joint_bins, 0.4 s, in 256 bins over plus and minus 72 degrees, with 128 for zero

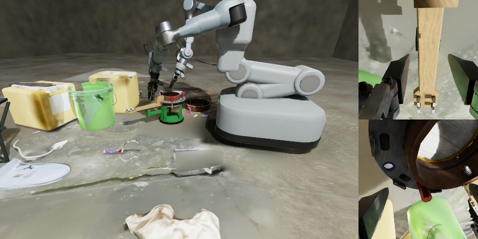R joints 49 69 -136 115 -37 -21 -8, 426 -115 251, 40 34 -85, -33 92 21, 89. L joints -9 -72 70 -75 23 23 75, 524 69 208, 17 19 -97, -74 67 0, 42. Camera 43 1275 603, 20 -89 -40, -98 -22 0

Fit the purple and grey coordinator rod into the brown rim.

122 100 130 118 151 138 138 193 125 127 134 128 122 129 124 109
